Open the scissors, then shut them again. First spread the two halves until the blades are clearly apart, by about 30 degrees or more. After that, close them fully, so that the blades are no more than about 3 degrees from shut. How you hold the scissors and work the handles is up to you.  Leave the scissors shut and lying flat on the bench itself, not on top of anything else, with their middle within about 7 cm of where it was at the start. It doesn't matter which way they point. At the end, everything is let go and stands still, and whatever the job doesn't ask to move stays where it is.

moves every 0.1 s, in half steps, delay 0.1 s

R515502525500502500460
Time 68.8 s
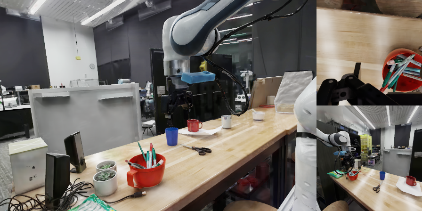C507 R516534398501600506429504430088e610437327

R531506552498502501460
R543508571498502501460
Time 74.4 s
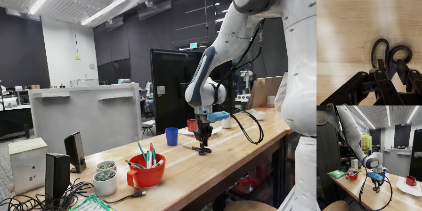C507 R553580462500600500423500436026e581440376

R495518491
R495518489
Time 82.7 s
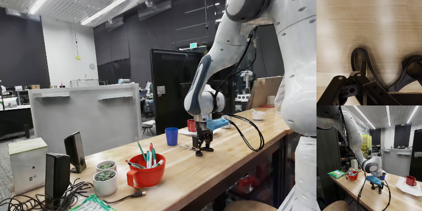C507 R552589461500600500423500436071e577443381

R502484499501500502486
R502484499501500502493
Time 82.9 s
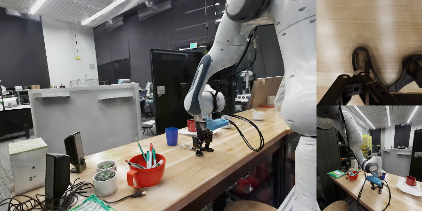C507 R552589461500600500423500436063e577443381

R502484499501500502484
R503486497498500501490
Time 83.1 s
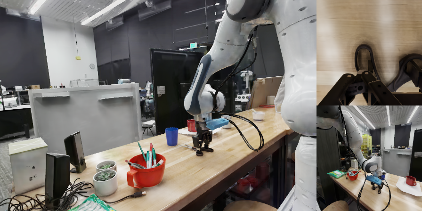C507 R552588462500600501424501436055e578443381

R503486497498500501468
R503488495498500501477
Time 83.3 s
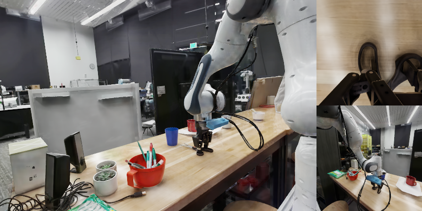C507 R552588462500600501424501436045e578443381

R505490495498500501478
R505494495498500501488
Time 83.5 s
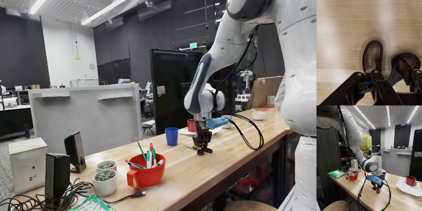C507 R552587462500600501423500436030e578443380

R503496495
hold
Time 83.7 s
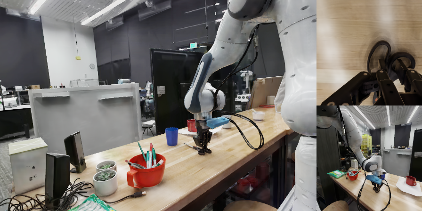C507 R552587461500600501423500436023e578442380

hold
hold
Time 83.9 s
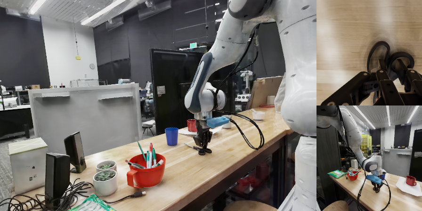C507 R552586461500600500423500436023e579442380

hold
hold
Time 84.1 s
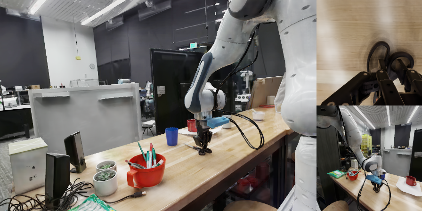C507 R552586461500600500423500436023e579442380

R500500500500500500506
R500500500500500500506
R500494500500500500505
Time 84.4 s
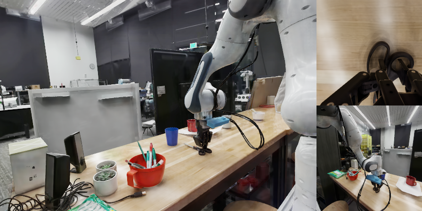C507 R552586461500600500423500436029e579442380

R501486502
R499472502
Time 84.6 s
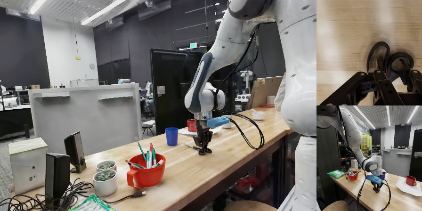C507 R552586461500600500423500436029e579442379

R499458502
R501440502
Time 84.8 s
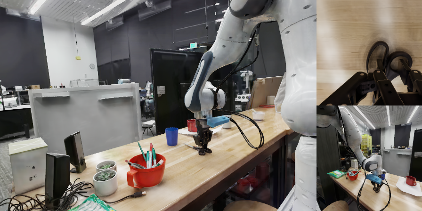C507 R552585461499600500423499436029e579442378

R501428504
R501418504
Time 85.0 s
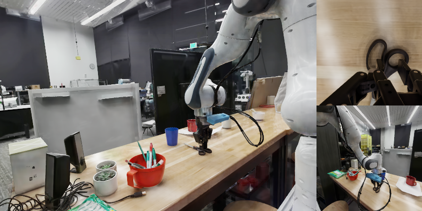C507 R552581461499600500424499435029e581440376

R499412504
R499430504501504498540
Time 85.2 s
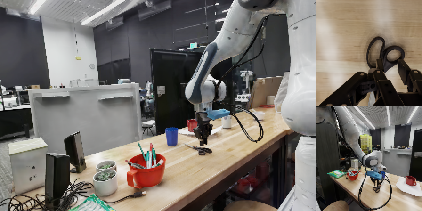C507 R552575460499600499424499435029e583439372

R498450507501504498540
R498470507501504498540
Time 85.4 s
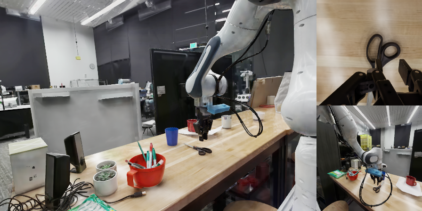C507 R552568460498600500424499435041e586437368

R498484509501504498540
R499494511501504496538
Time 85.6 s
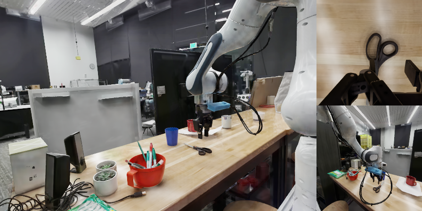C507 R552567460498600500424498435054e587437367

R499496511501504496529
R499498511501504496520
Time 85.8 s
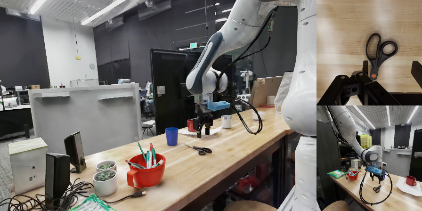C507 R552567460498600500424498435072e587437367

R499498511501502498511
R497498511
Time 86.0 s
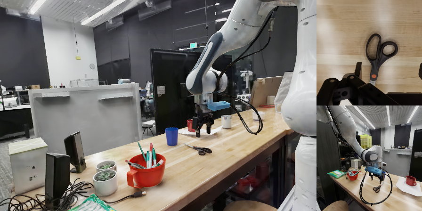C507 R553567460499600500424499435087e587437367

R497498511
R498500509
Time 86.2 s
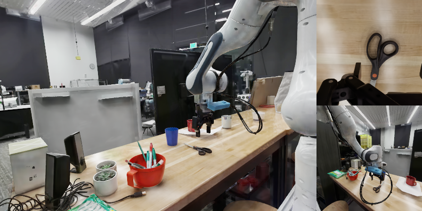C507 R552566460499600500424499435088e587437367

R498502507
R499504504
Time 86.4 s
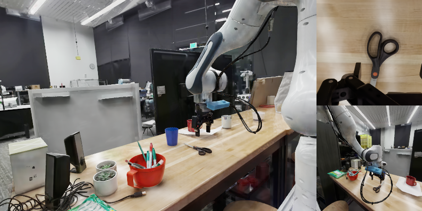C507 R552566461499600500424500436088e587437367

R501506502
R501506502
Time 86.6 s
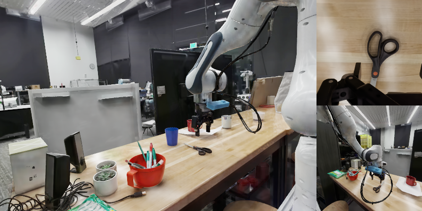C507 R552566461499600500423500436088e587437367

R501504502
hold
